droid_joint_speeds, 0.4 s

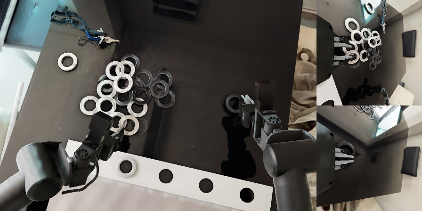R joints -9 -25 15 -103 -27 58 0, 503 -212 36, 63 22 -74, 33 -94 0, 10. L joints 20 44 -19 -135 54 44 38, 319 169 60, 65 -17 -74, -26 -97 0, 30. Camera 185 3 968, 25 6 -97, 22 -98 0

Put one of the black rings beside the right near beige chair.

[0.00, 0.01, 0.02, 0.07, 0.03, -0.07, 0.02, 1.00, -0.31, -0.15, -0.16, 0.31, -0.09, 0.04, -0.11, 0.72]
